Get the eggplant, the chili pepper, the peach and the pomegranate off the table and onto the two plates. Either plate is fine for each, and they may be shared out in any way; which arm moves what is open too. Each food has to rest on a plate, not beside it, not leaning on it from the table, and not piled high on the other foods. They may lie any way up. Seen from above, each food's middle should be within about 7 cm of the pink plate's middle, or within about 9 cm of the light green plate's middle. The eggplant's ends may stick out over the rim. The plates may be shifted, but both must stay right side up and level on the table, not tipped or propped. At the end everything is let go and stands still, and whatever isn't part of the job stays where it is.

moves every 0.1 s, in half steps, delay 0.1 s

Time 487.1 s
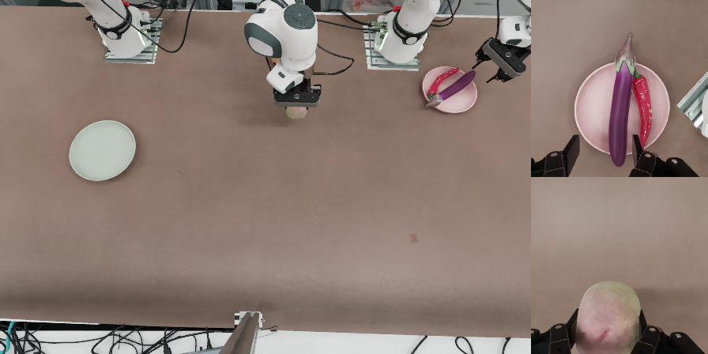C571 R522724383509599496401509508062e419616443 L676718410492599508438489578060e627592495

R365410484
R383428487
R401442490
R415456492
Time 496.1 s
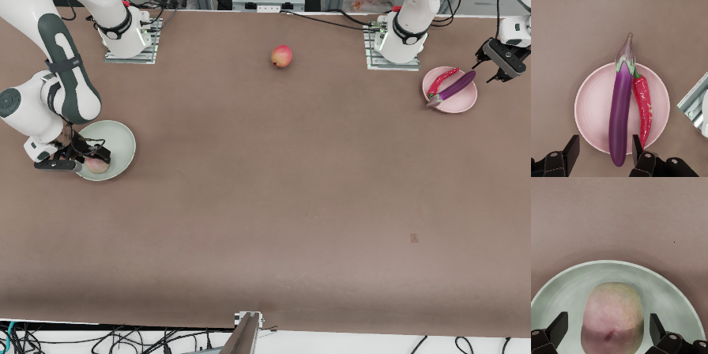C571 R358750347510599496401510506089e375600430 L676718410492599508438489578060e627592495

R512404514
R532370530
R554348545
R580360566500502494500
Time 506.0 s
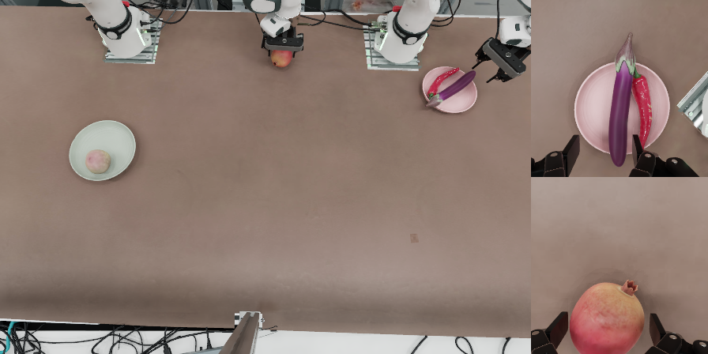C571 R515752454499600500400499507089e422612458 L676718410492599508438489578060e627592495

R504508501
R506504500
R506500500
R506498500
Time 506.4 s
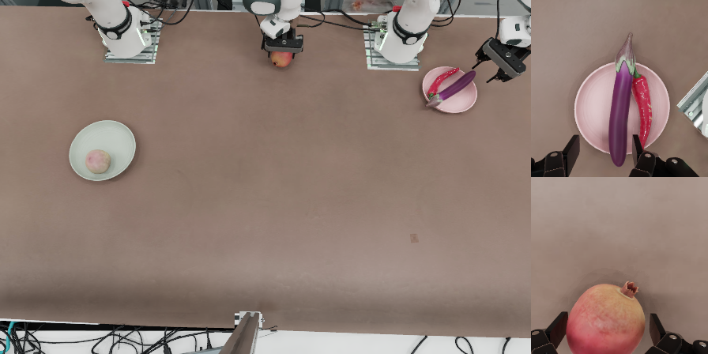C571 R515753454499600500400499507089e423613457 L676718410492599508438489578060e627592495

R506500500
R506500500
R506500500
R506500500
R504500501
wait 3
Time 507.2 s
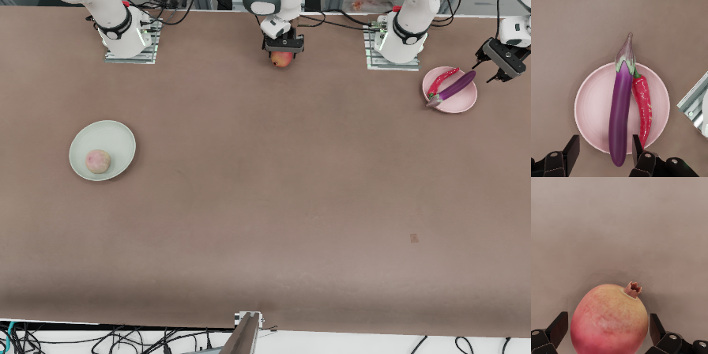C571 R516753454500600500400500507089e423613457 L676718410492599508438489578060e627592495

hold
R497500500500500497460
R497502500500500497460
R494500500500500500460
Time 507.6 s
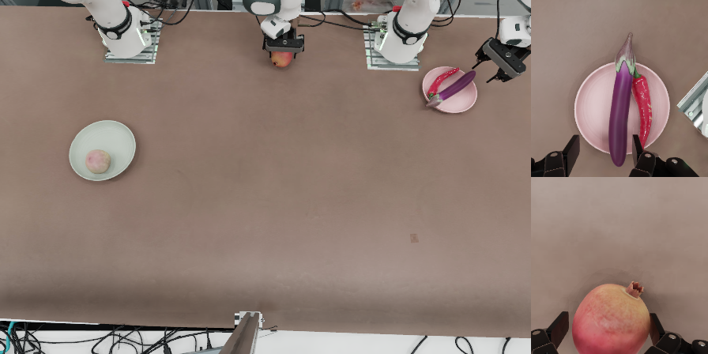C571 R516753454501600500400501507078e423613457 L676718410492599508438489578060e627592495

R492500500500500500460
R492498500500500500460
R492498500500500500460
R492482500
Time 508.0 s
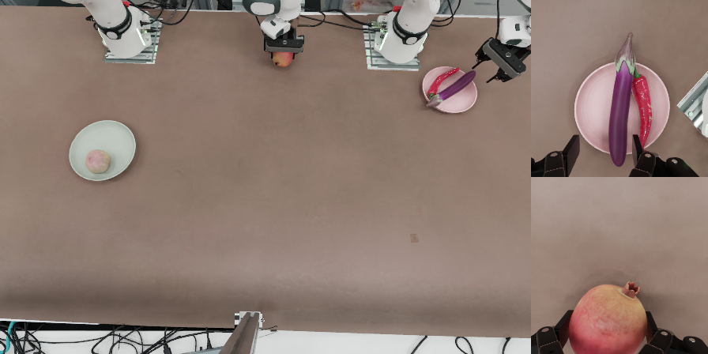C571 R516753454501600500400501507078e423612458 L676718410492599508438489578060e627592495

R492468500
R492438500
R492410500
R489416500
R485432505
R483456509
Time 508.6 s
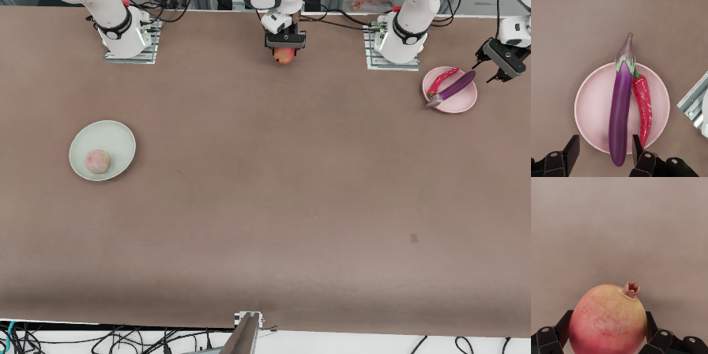C571 R518746452502600499400502507078e420610458 L676718410492599508438489578060e627592495

R482476511
R481484512504500504490
R481486512504500504490
R481486512504500504490
R482486511
R482484511
R483484512
R483484512
R483484512
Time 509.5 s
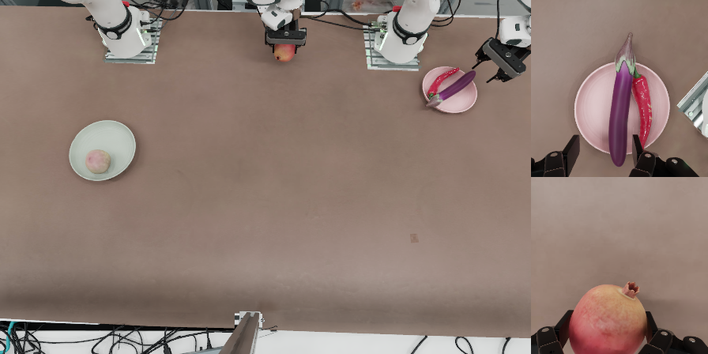C571 R518743452502600498400502506078e419609459 L676718410492599508438489578060e627592495

R483484512
R483484512
R485484510
R488484508
R490488502
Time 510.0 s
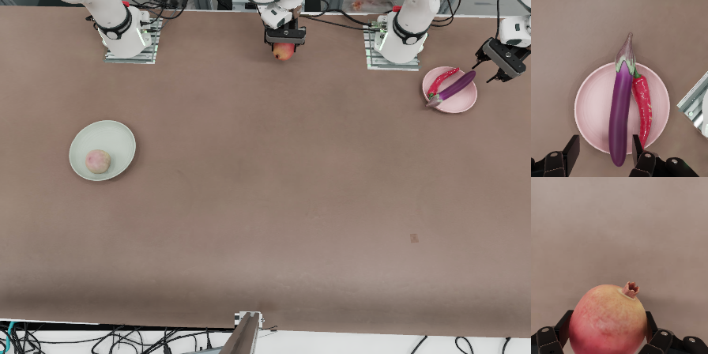C571 R517742454501600499400501507078e418608459 L676718410492599508438489578060e627592495

R491494497
R494500497
R497504497
R499504499
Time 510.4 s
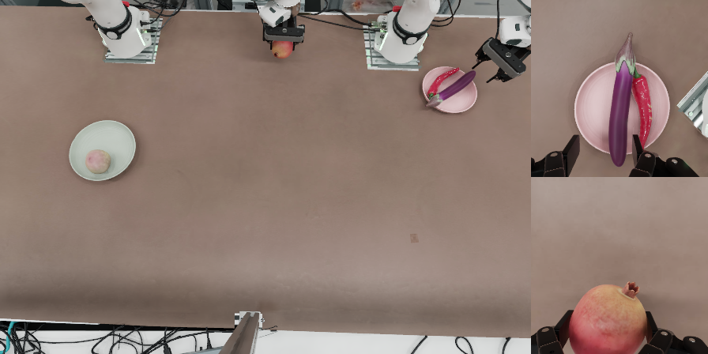C571 R515741454501600500400501507078e417607459 L676718410492599508438489578060e627592495

R501504499
R501502499
R503502497
R503502497
R503502497
R501502499
R503502500
R503502500
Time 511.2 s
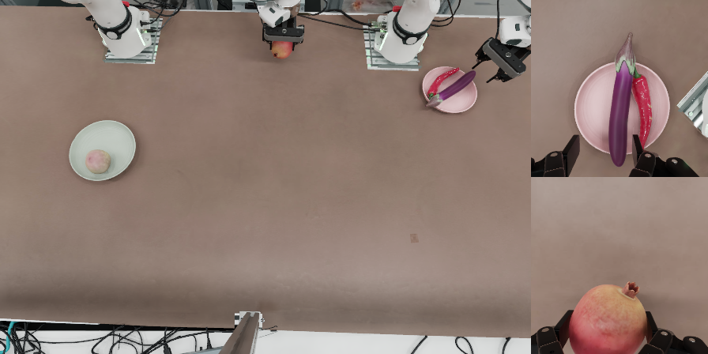C571 R515741454500600500400500507078e416606459 L676718410492599508438489578060e627592495

R485488489
R467472480
R438450464
R416430452
R396412444
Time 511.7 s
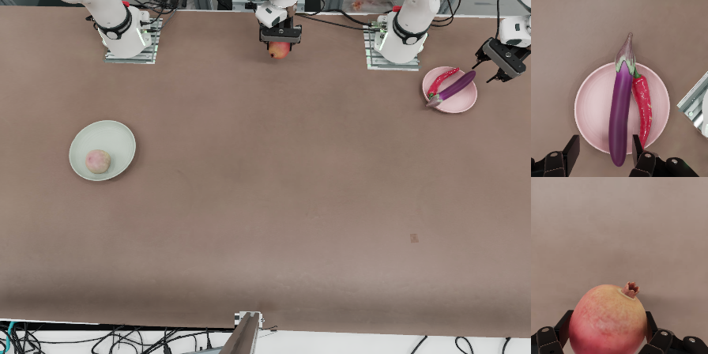C571 R511738451500600501400500507078e412604459 L676718410492599508438489578060e627592495

R383402441
R377400441
R376400442
R376404442
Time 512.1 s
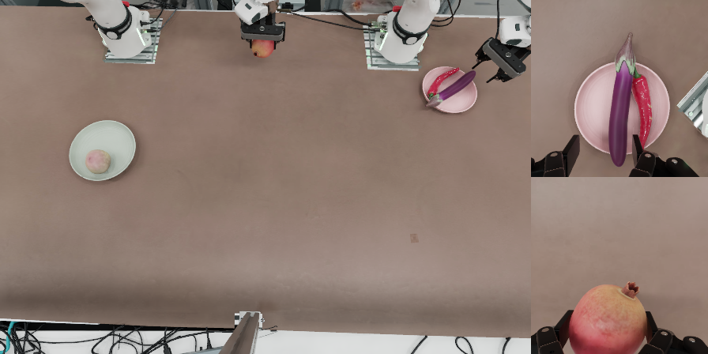C571 R495724442500600501400500507078e397594462 L676718410492599508438489578060e627592495

R377406441
R390422445
R406436451
R419452455
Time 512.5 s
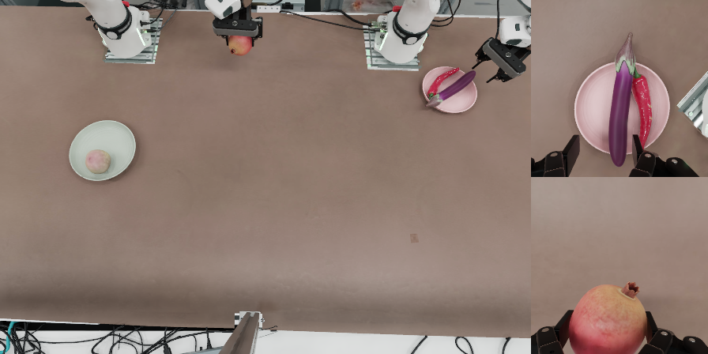C571 R476710432499600501400499507078e378588469 L676718410492599508438489578060e627592495

R428462457
R430468457
R430470454
R428474455
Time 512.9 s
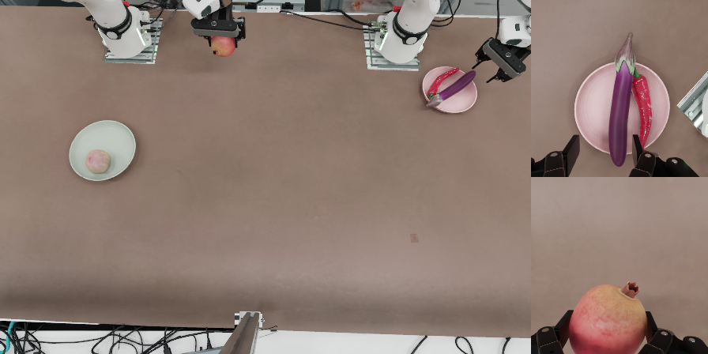C571 R465706427499600500400499507078e368587473 L676718410492599508438489578060e627592495

R428476455
R426480453
R425482452
R424486449
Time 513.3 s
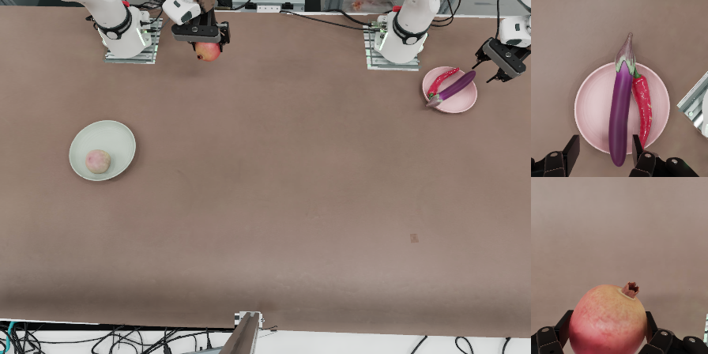C571 R453704421500600502400500507078e360587477 L676718410492599508438489578060e627592495

R423490448
R422496446
R420500445494498500490
R420502442493498499490
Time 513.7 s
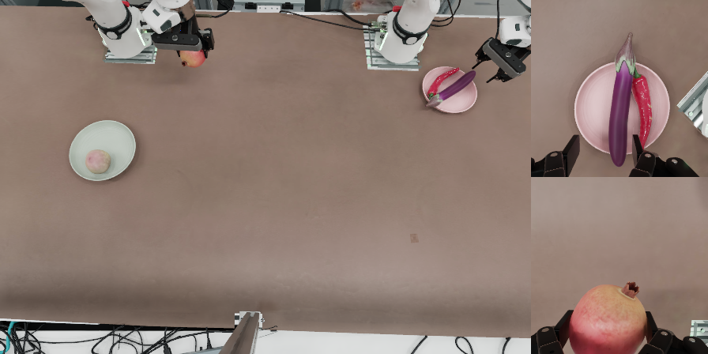C571 R443705416501600503400500508078e355588479 L676718410492599508438489578060e627592495

R420504442493498499490
R421504441493498499490
R423504439493498499490
R424504438491498497490
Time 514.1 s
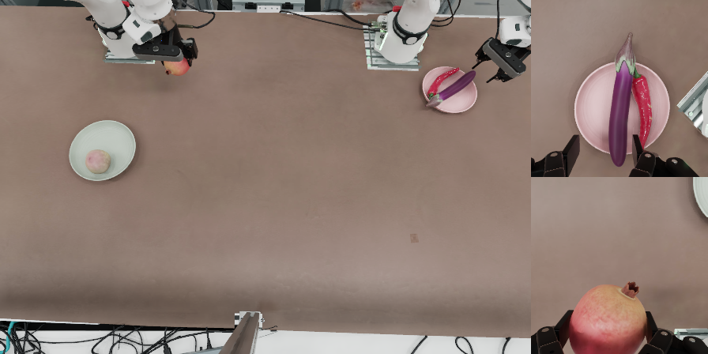C571 R429707409500600504400500508078e351589482 L676718410492599508438489578060e627592495

R424506438491498497490
R424506438491498497490
R421506438491498497490
R423506436490498499490
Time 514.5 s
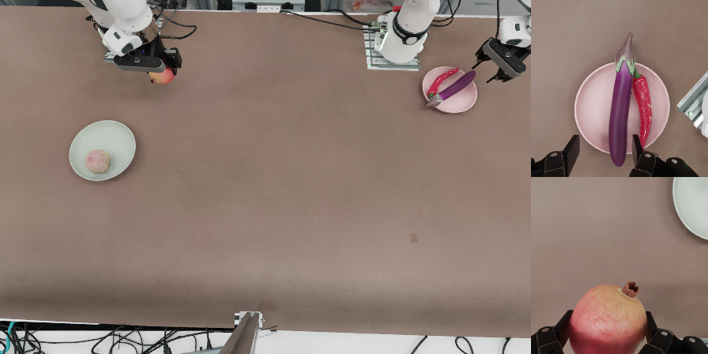C571 R417710403500600505400500508078e348590483 L676718410492599508438489578060e627592495

R423506436490498499490
R421506438490498499490
R421506438490496499490
R420506436490496499490
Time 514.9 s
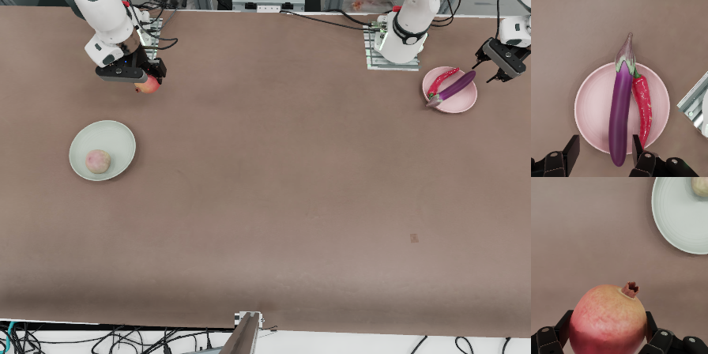C571 R406712397501600504400500508078e347590484 L676718410492599508438489578060e627592495

R420506436492498500490
R420506436492498500490
R418508435492498500490
R417510434493498502490
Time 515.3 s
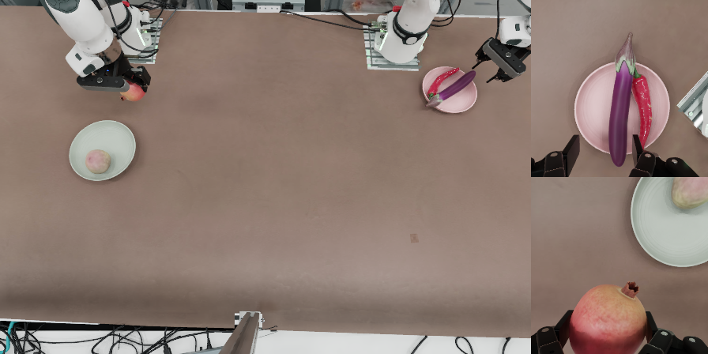C571 R394714391502600503400502508078e346590484 L676718410492599508438489578060e627592495

R415514432493498502490
R414520431493498505490
R412524427495498506490
R411534426495498509490
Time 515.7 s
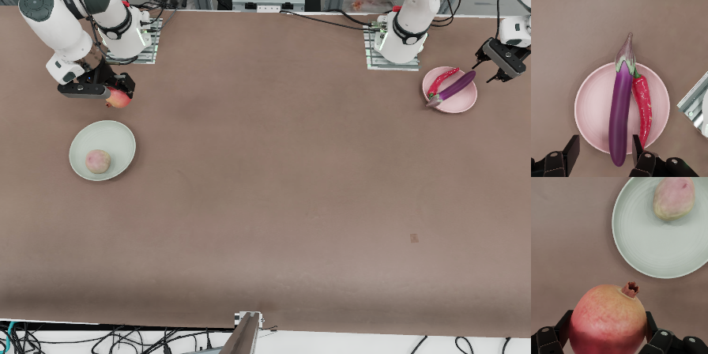C571 R384715387505600502400505507078e346590484 L676718410492599508438489578060e627592495

R409542424495498509490
R408550423496498510490
R408558423496498510490
R414566425498498511490
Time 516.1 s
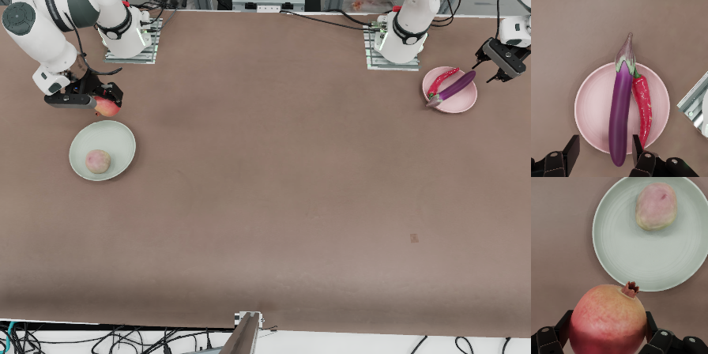C571 R375721382506600502400506507078e348589479 L676718410492599508438489578060e627592495

R419574428498498511490
R430584435498500511490
R443586438498500511490
R457568446498498511490
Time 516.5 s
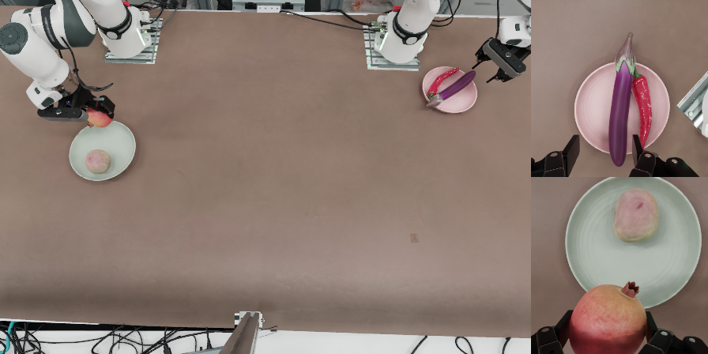C571 R365732378506600501400506508078e353588467 L676718410492599508438489578060e627592495

R464562450499498513490
R471554452498498511490
R473550453497498509490
R471544454496498510490
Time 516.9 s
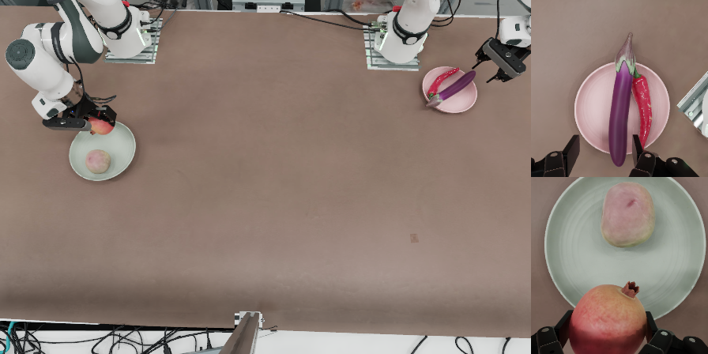C571 R364740376505600502400505508078e360589458 L676718410492599508438489578060e627592495

R472538457496498510490
R473532459496498510490
R477528460496496510490
R479526461496496510490
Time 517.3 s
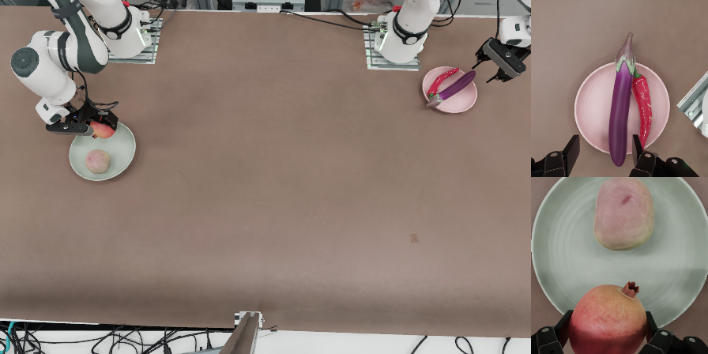C571 R362745376505600502400505508078e365590451 L676718410492599508438489578060e627592495

R482526461496496510490
R484526461496496510490
R484524461496498510490
R482520461496498510490
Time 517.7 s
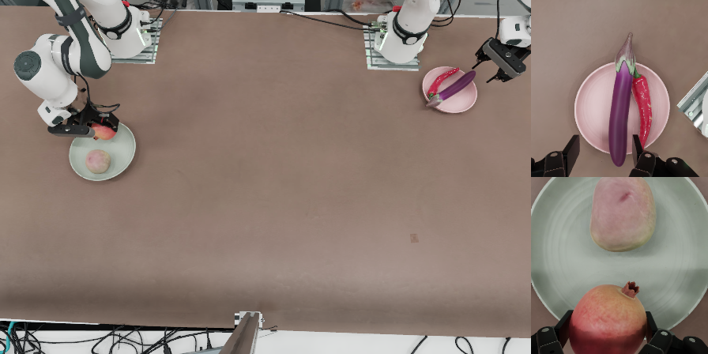C571 R362748376505600502400505508078e367591449 L676718410492599508438489578060e627592495

R480514463496498510490
R480510463496496510490
R480506463496496507490
R483506462496496507490
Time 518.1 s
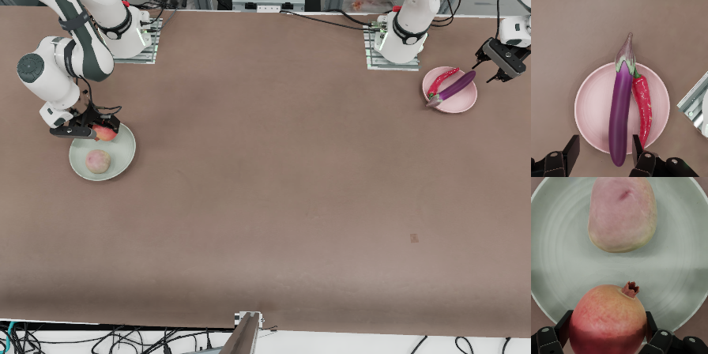C571 R362749375504600502400504508078e369591447 L676718410492599508438489578060e627592495

R482506464496498507490
R482506464496498507490
R480506465496498507490
R480506465496498510490
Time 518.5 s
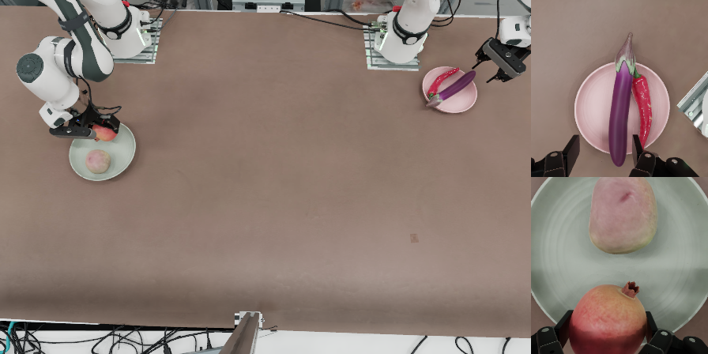C571 R362749375505600502400505508078e369591447 L676718410492599508438489578060e627592495

R480506465496496510490
R480506465496496510490
R480506465496496510490
R480506465496496510490
R480506465496496510490
R482508470497498509490
